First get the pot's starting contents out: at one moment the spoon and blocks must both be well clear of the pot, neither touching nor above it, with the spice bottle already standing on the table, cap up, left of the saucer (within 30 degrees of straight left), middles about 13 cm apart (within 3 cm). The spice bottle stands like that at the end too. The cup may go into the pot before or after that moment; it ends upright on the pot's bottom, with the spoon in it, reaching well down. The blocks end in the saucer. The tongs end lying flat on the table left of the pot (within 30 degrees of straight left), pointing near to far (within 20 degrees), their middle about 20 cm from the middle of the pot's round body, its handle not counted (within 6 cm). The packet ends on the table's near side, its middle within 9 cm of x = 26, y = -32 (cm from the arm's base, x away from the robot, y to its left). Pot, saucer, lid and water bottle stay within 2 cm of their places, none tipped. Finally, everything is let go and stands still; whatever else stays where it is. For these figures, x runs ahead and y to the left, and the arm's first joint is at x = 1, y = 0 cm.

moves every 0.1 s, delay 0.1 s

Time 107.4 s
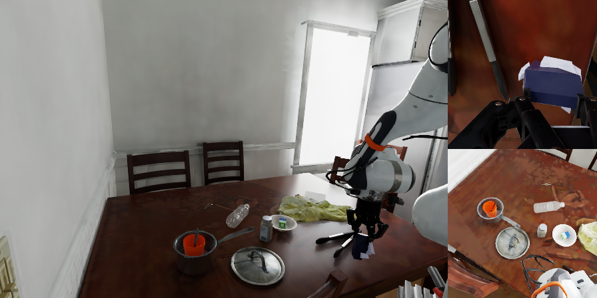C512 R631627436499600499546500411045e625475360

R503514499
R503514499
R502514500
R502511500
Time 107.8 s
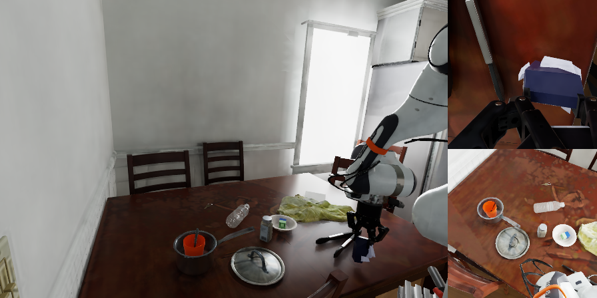C512 R632630435499600499546500411045e627475363

R501510500
R501508501
R501506501
R500505501
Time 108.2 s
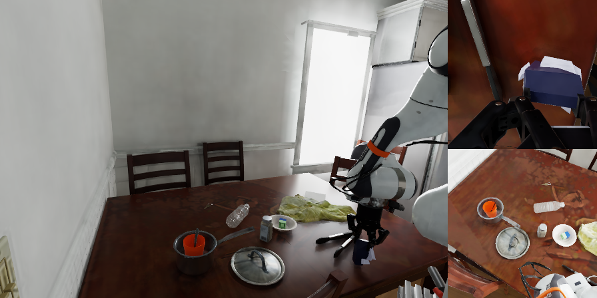C512 R632632435499600499546500411045e629476364

R500504501
R500503501
R500503501501500499531
R500503501501500500531
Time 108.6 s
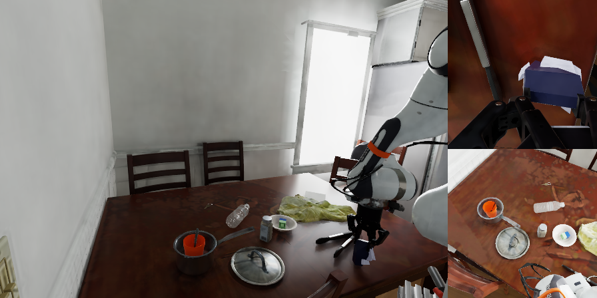C512 R632633435500600500546500411045e629476365

R499502500500500500531
R500501499500500500522
R500500500500500500512
hold
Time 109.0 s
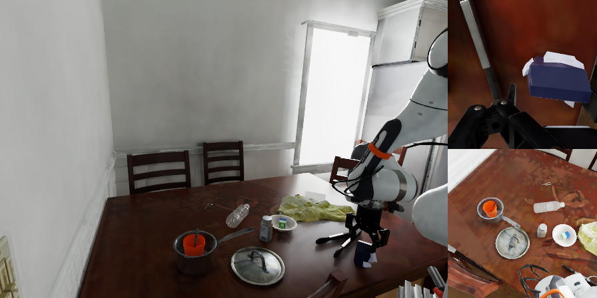C512 R632633435500600500546500411076e630476365

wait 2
R500495500
R500490500
R500478500
R500467500
R500459505499498499500
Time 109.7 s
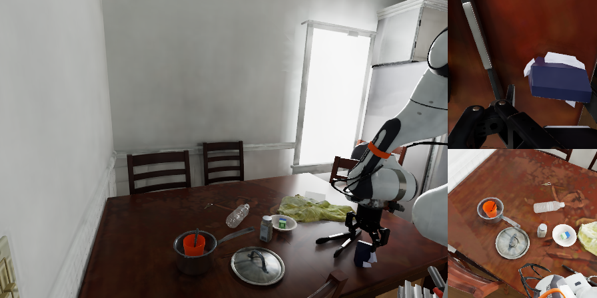C512 R632630436499600501545501411076e627475362

R501456510499495499500
R501463519499493499487
R501472525499491500487
R500483529498490501473
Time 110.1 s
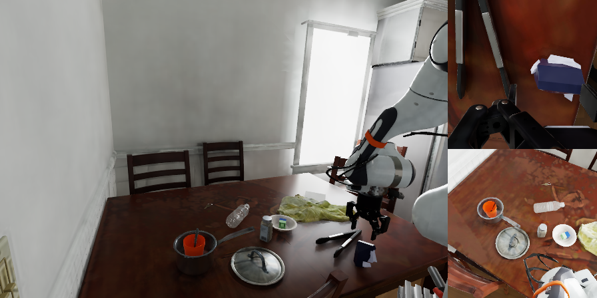C512 R633621442501600502548501412062e624474358

R500490530497490502482
R501499534497489502471
R502505535496489503482
R503508530496491503492
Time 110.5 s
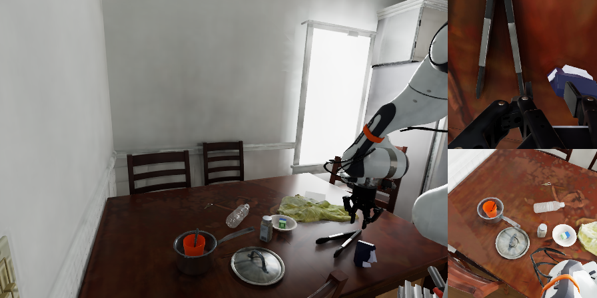C512 R633618451502600503556501417032e626475361

R504511526496492503500
R503512522496493502500
R503511519497494502500
R501509516497495502500
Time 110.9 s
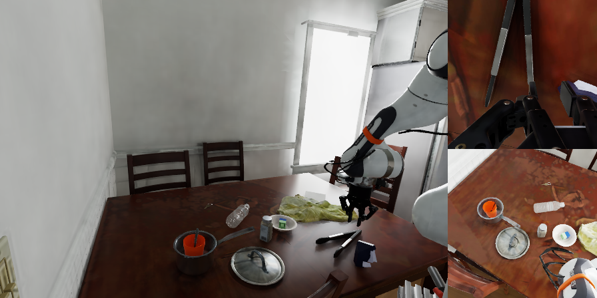C512 R634622457501600502561501421032e632478368

R501507514497496502500
R500505513497496501500
R500503510497496501500
R500503509497496501500
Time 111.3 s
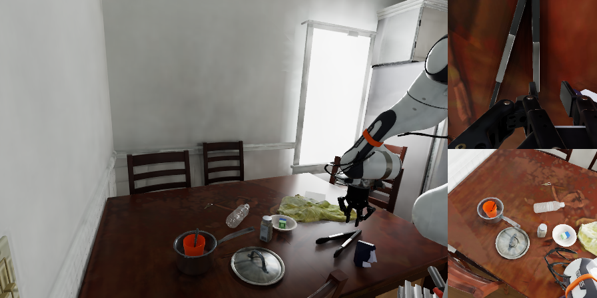C512 R635624461500600502563502422032e635480372

R500503508497496500500
R501503508497496500500
R501502506497497500500
R501500504497498501500
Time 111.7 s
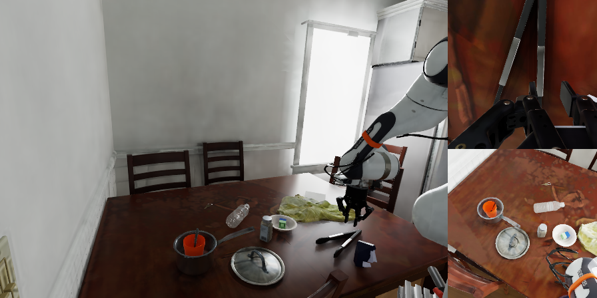C512 R635625463500600502565501424032e636481374

R501499502497499501500
R501498501
R500498501
R500498501
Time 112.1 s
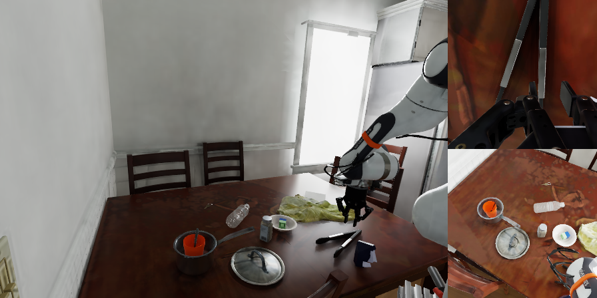C512 R635625463500600501565501424032e636481375

R500498501
hold
hold
hold
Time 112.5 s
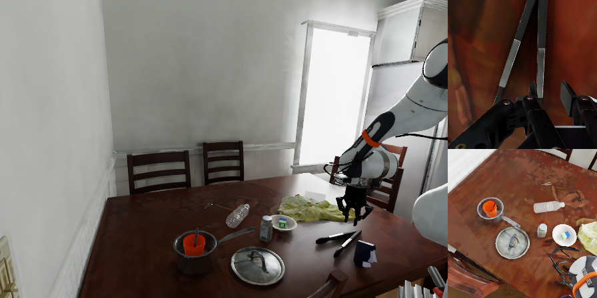C512 R635625463500600500565500424032e637482375

hold
hold
hold
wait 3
R500504503
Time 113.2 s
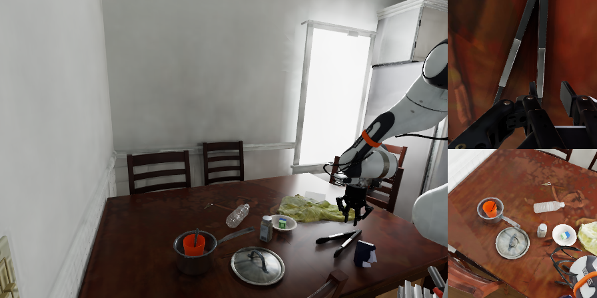C512 R635625463500600499566500425032e637482376

R501509505
R504520508
R507530510
R510538511501499499500
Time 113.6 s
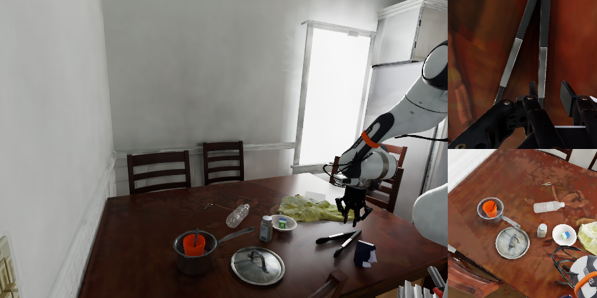C512 R635629464498600498566500425032e639484379

R511543511
R509542510
R506539508502500498500
R504533508503500498500
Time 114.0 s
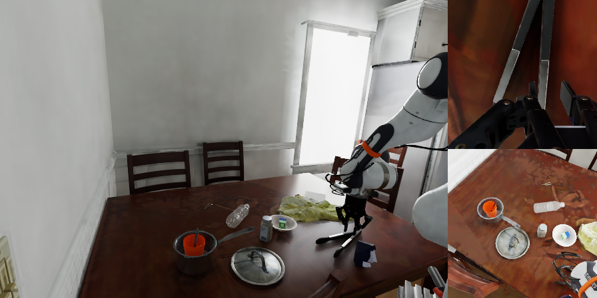C512 R637639464498600497567499426032e642489385

R503530507503501498500
R503525506503501498500
R503522505503501498500
R503516504503501497500
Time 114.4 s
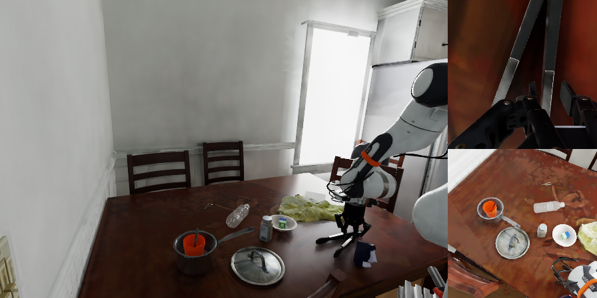C512 R637647464497600497567500426032e644493390

R503512504503501497500
R502508504503501497500
R502505505503501498500
R503503505503501498500
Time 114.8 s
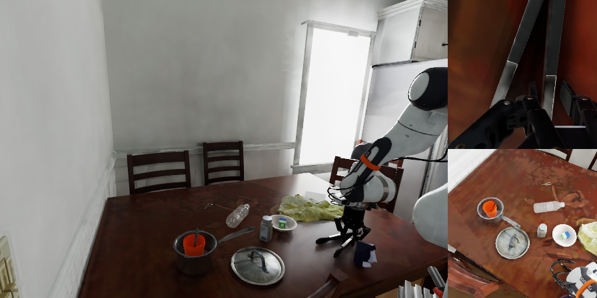C512 R637649464498600497567499426032e644495391

R503502505503501498500
R503502505503501498468
R503502504503501498468
R503502503502501498472
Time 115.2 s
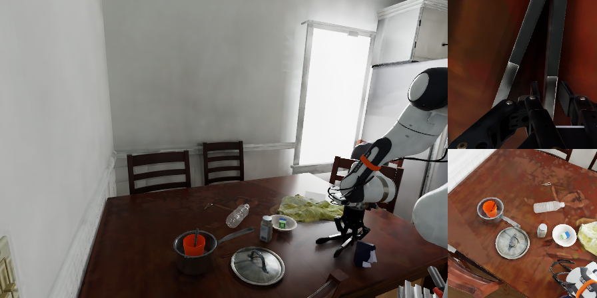C512 R637649465499600499567500426015e644495392

R501502501501500499483
R500501500501500499489
R500501500501500500489
R500499498500500500489
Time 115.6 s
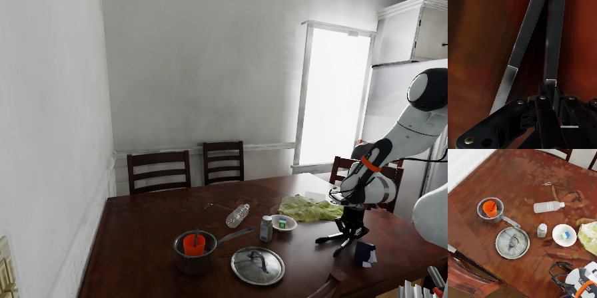C512 R638649466500600500567500425011e644495392

R500496496
R500489494
R500482493
R500471491
R499460490
R499441488
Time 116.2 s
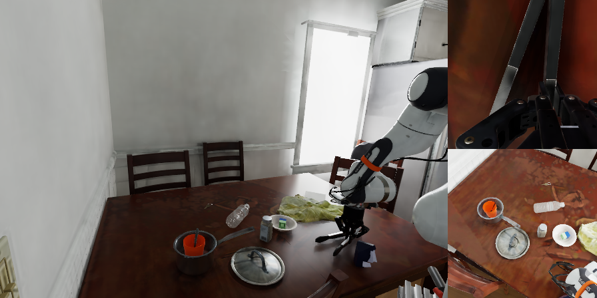C512 R638647467500600501566501425011e643493389

R499427486
R500432489
R501443491
R500464489498498500490
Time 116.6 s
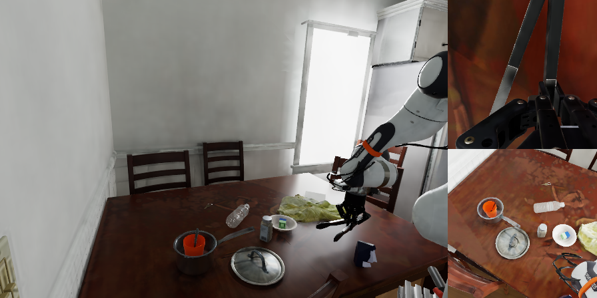C512 R638630469501600502565501424011e641486382

R498480487497498501490
R497490485497498502490
R497493485497498502490
R497492487497499502490
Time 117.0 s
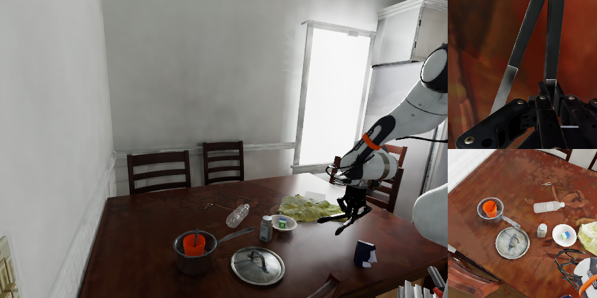C512 R638627468501600502566501425011e639484378

R497492488497499502490
R498491490
R499492493
R500495495
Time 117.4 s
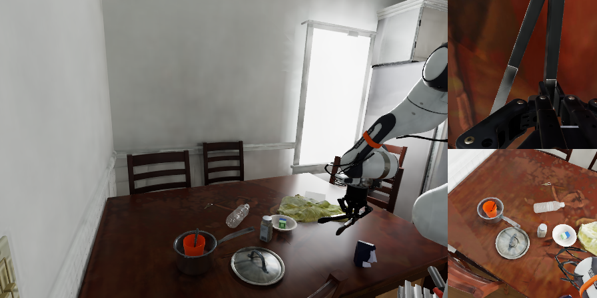C512 R638625466499600500566500425011e639483377

R500498498
hold
hold
R500502501
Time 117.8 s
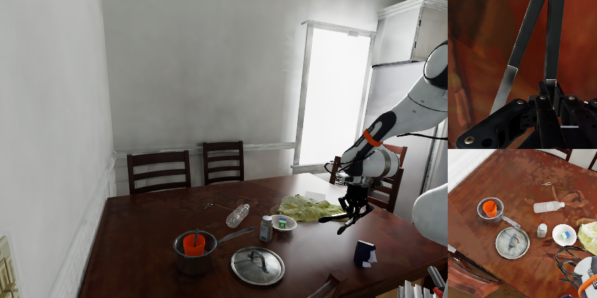C512 R637625465500600499567500425011e638482376

R500502502
R500502502
R500502502
R500502502
R500502502
R500502502
R500502502
R500502502
R500501502
R500501502
R501500502
R501500502
R501500503
R495498500
R490496498501501500490
R477490492500504500490
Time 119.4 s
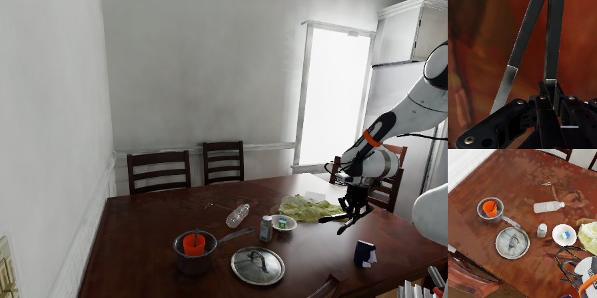C512 R637625465499600499566500425011e637482376

R465485487500506500490
R458480482500507499490
R456476476500507498490
R457473472500508497490
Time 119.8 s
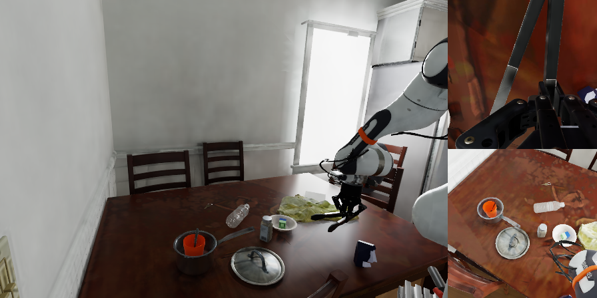C512 R626622464496600500562502422011e634481374

R460473469500508496490
R461474468500509496490
R462475468499509496490
R463476469499509496490
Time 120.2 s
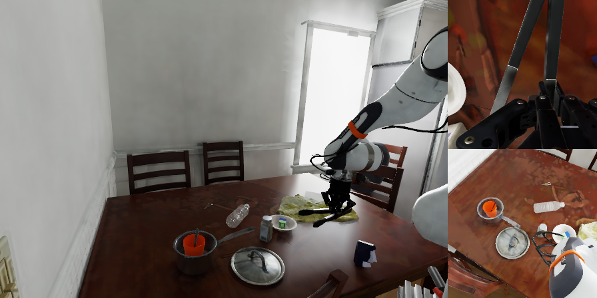C512 R612616459496600500557502418011e626477367

R464478470500509496490
R463480470500509496490
R464482470500509496490
R464484470500509496490
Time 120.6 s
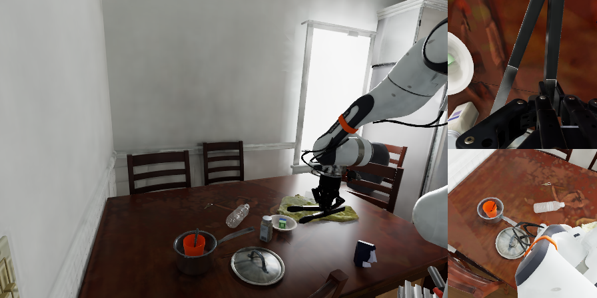C512 R599611454496600500550501414011e620475361

R464486470500509496490
R464488471500510496490
R464490471500510496490
R464492472500510497490
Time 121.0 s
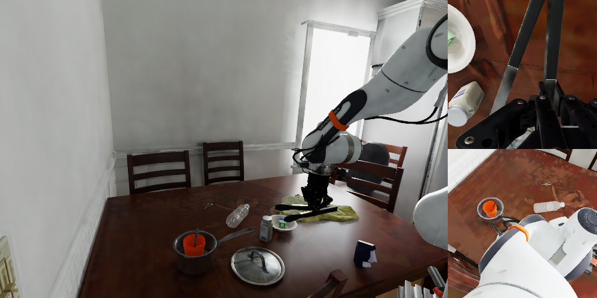C512 R583608447497600499543501410011e614474355

R464493472501510497490
R464493473501510497490
R464494473501510496490
R465494474501510496490
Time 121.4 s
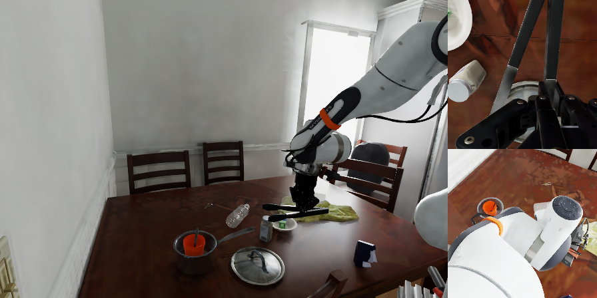C512 R571607442497600499536501407011e611474352

R465494474500510496490
R464493476500510497490
R464492478501510497490
R462492479501510497490
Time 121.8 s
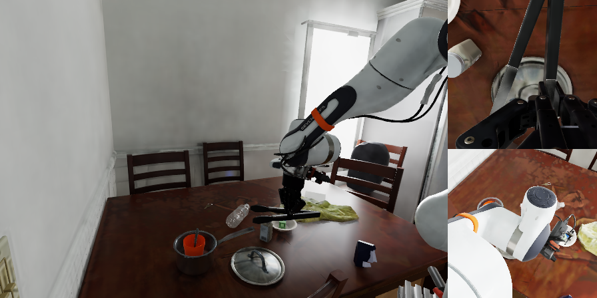C512 R558606435497600499528500404011e609474350

R462493479501510497490
R462495480500509497490
R462497481500509496490
R461500482500509496490
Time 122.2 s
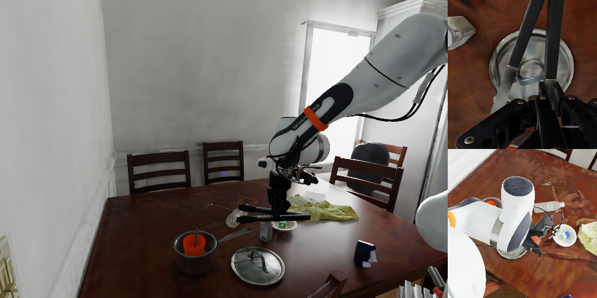C512 R545604429497600500520500402011e608474350

R460503483500509497490
R459505483499508498490
R458507483499508498490
R457508483499508499490
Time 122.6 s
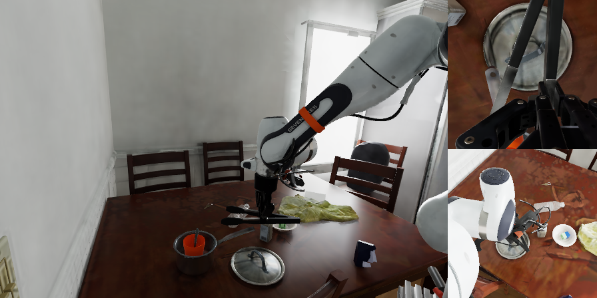C512 R532605424499600501512501401011e607475355

R456509482499509499490e495511535
R455510482499509499490
R456510484500509498490
R457510484500508497490
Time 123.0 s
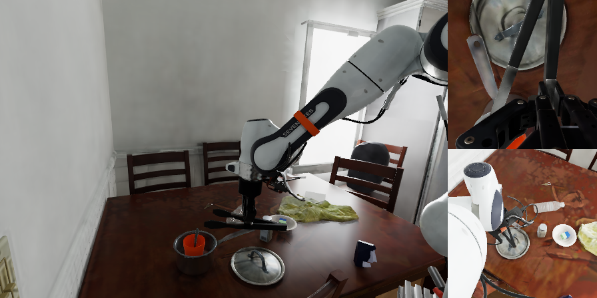C512 R518607418498600500504500400011e606478364

R457510485500508497490
R457510486500508498490
R457510486500509498490
R457511487500509497490
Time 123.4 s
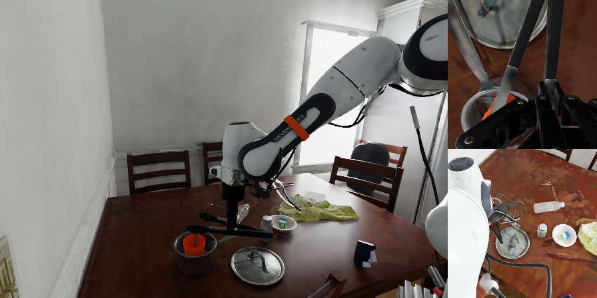C512 R505609412497600499496499400011e601482371

R457511487501508497490
R456512487501508497490
R455514487502508498490
R456514487502508498490
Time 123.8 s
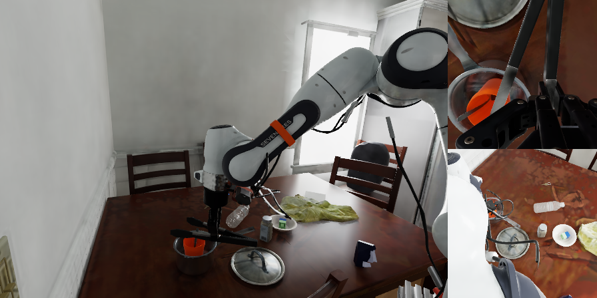C512 R491612406498600498487498401011e593489377

R456517487502508497490
R456518488502508497490
R456519489502508497490
R456521489502508498490
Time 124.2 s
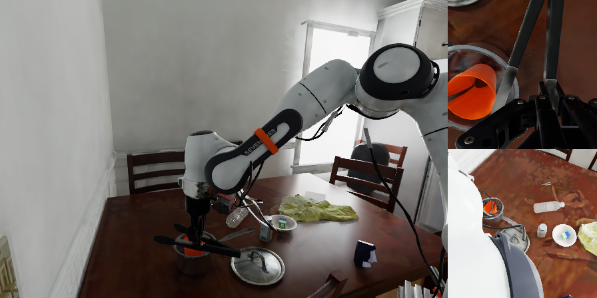C512 R478617401498600497479497402011e584496380

R456522489503507498490e461531500
R456523489503507498490e460533497
R456523489503507498490
R455522489503507498490
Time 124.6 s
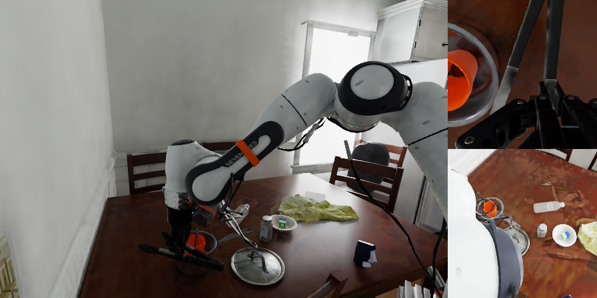C512 R468622397498600497473496404011e575504380

R455522490504508498490
R455522490504508498490
R455523490504508498490
R461525492504506498490
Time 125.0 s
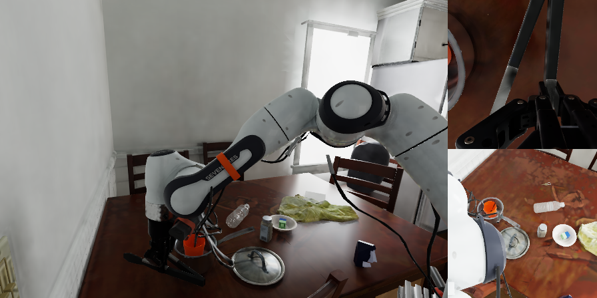C512 R456629392499600497466496406011e566513379

R466526495504505498490
R477529499504504499490
R485531503504503499490
R491530505504501499490
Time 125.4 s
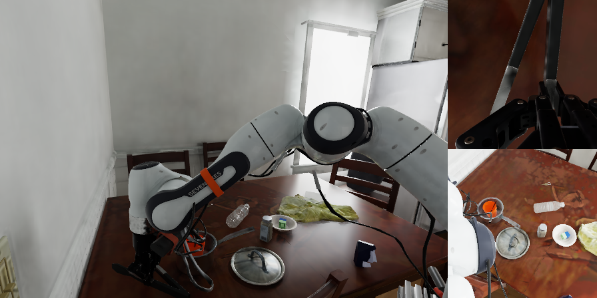C512 R449637389500600497462497408011e559523377

R493526505504501500490
R492521504504500500490
R491513503504500501490
R490510502504500501490
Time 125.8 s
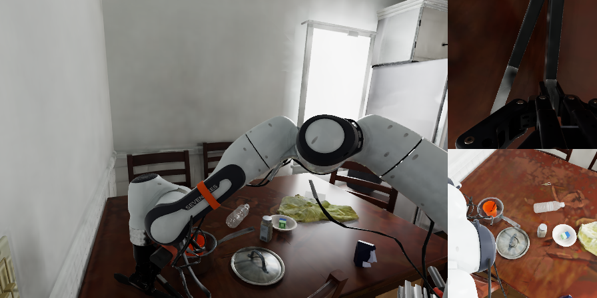C512 R450645390502600496461497408011e557528378

R491508502505500502490
R491508502505500502490
R492509502505500502490
R492508501504500501490
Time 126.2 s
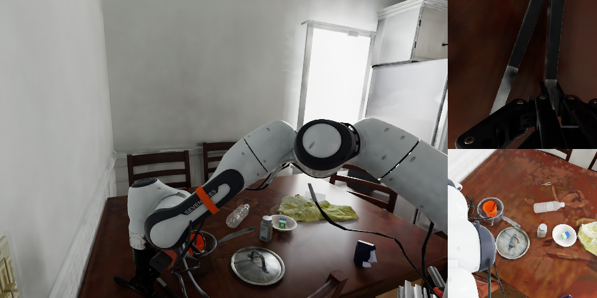C512 R449648390501600496461497408011e557530378

R492508501504500501490
R492507502504500501490
R492506502505500501490
R493505501505499501490
